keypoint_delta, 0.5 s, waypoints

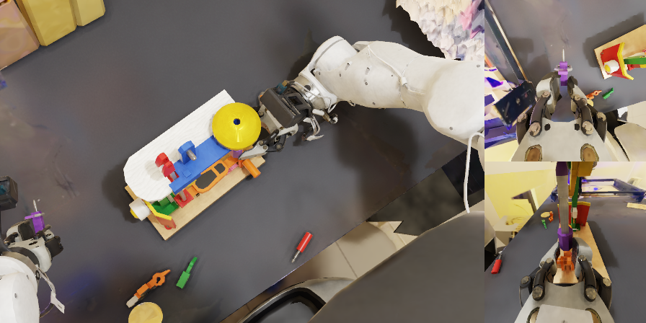R -8 911 271, -78 10 -62, -62 1 79, 22. L -317 823 107, -12 87 48, 97 0 25, 12. Camera 1001, 0 96 27, 100 0 0

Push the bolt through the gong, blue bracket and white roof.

R498492500486501518513501483 L500500500489500497511500503
